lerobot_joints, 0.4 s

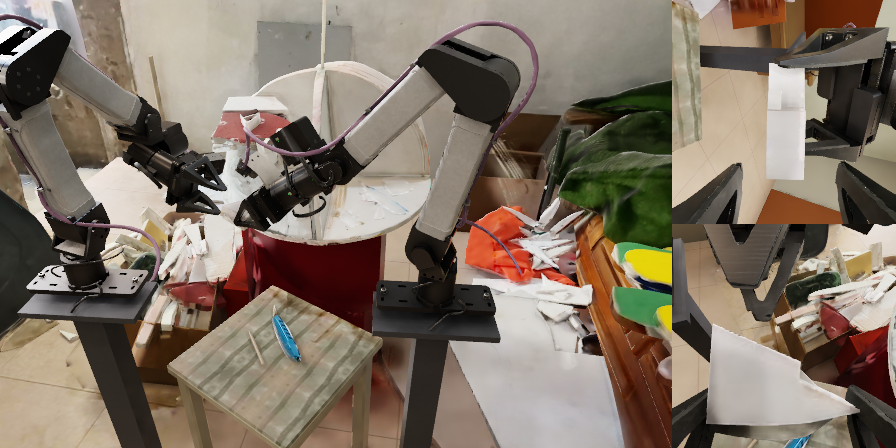R joints 68 78 29 13 -3 -2, 131 35 705, 26 77 -58, 95 -32 0, 70. L joints -18 81 37 -46 69 0, 137 101 727, -29 -89 -36, -10 -35 93, 53. Camera -647 -187 1158, 85 6 -52, 7 -100 0
{"right_j1.pos": 68.3, "right_j2.pos": 78.1, "right_j3.pos": 29.5, "right_j4.pos": 13.3, "right_j5.pos": -2.7, "right_j6.pos": -1.9, "right_grip.pos": 78, "left_j1.pos": -17.8, "left_j2.pos": 81.0, "left_j3.pos": 36.6, "left_j4.pos": -45.8, "left_j5.pos": 68.9, "left_j6.pos": -0.3, "left_grip.pos": 59}

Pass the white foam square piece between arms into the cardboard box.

{"right_j1.pos": 68.4, "right_j2.pos": 78.1, "right_j3.pos": 29.5, "right_j4.pos": 13.3, "right_j5.pos": -2.7, "right_j6.pos": -1.9, "right_grip.pos": 33, "left_j1.pos": -20.9, "left_j2.pos": 79.0, "left_j3.pos": 33.2, "left_j4.pos": -36.3, "left_j5.pos": 68.7, "left_j6.pos": -8.9, "left_grip.pos": 61}
